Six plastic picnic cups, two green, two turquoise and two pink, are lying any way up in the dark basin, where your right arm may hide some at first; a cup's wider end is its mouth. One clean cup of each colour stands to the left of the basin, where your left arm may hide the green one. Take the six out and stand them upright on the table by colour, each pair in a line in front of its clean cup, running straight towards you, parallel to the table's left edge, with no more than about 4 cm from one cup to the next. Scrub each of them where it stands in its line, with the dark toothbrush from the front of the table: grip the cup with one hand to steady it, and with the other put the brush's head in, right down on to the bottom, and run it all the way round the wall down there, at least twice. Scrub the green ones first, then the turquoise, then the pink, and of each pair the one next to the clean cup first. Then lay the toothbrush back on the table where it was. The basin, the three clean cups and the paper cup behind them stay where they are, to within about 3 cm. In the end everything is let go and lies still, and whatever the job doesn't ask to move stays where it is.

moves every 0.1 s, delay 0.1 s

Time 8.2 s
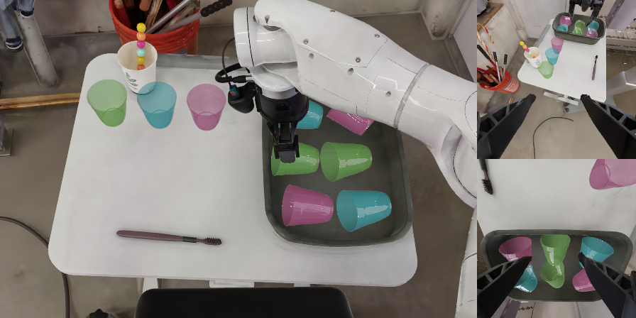C560 R524690369517599500500500600084e571614317 L409659371554583514526500403085e386611285

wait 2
R501508500
R503517501
R505526500
R506530499500501500500e498507500
R506529499e497503500
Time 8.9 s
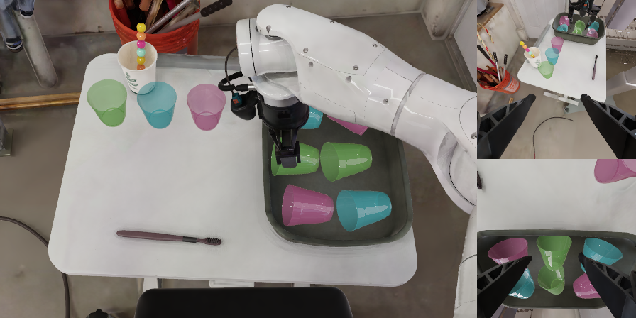C560 R525699369516599500500500600084e571616317 L409659371554583514526500403085e386611285

R509524501
R504517500
R501514498
R500507499499500500460
R499503499499500500460e497497502
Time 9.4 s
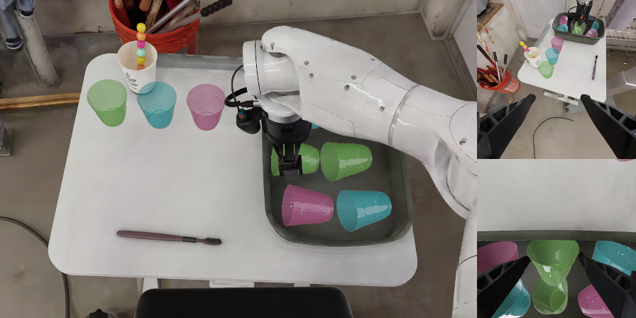C560 R527707369517598500501500600077e570618317 L409659371554583514526500403085e386611285

R499501499500500500460e498496501
R500501500500500499460
R500501500500500500460
R500501500500500500460
R500487500
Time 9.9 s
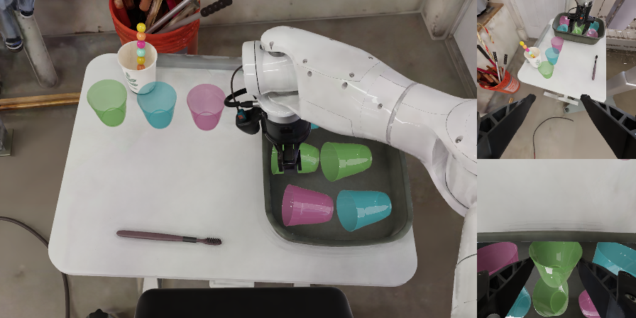C560 R527707369517598500501500600062e570616317 L409659371554583514526500403085e386611285

R500473500
R500462502
R500460502
R500464502e501466500
R501467503e499465500
